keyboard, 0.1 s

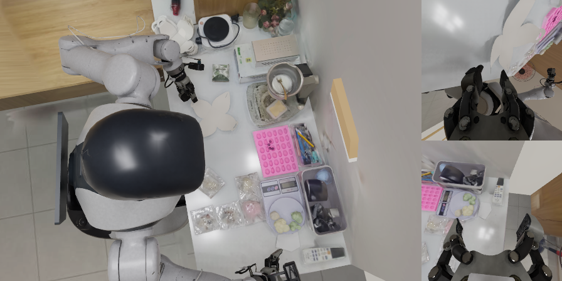R 267 1144 -241, 78 57 26, 32 -1 -95, 121. L -81 1296 409, 37 75 -54, 67 -62 -41, 33. Camera 1358, 0 98 17, 100 0 0

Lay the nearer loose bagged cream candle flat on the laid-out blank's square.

L> r17 w8
